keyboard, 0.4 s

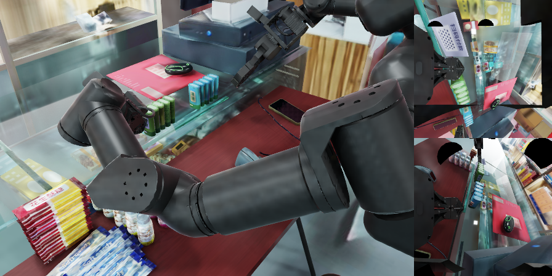R 94 551 1112, -65 75 -11, 37 44 82, 0. L -193 576 880, 0 76 65, 72 -45 53, 0. Camera 694, 0 57 82, 100 0 0

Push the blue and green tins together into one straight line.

R> a52 f22 w27
